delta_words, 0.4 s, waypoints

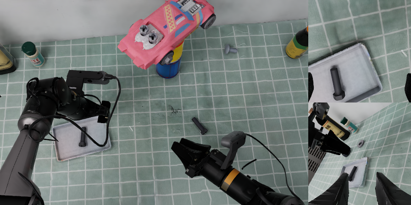R 65 804 161, -75 26 60, 56 73 39, 27. L -170 854 254, 19 98 8, 97 -17 -15, 95. Camera 953, 0 95 32, 100 0 0

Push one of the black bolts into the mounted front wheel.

R right 0 close 1 L left 31 down 37 near 21 tipnear 9 ccw 8 tipleft 11 close 10
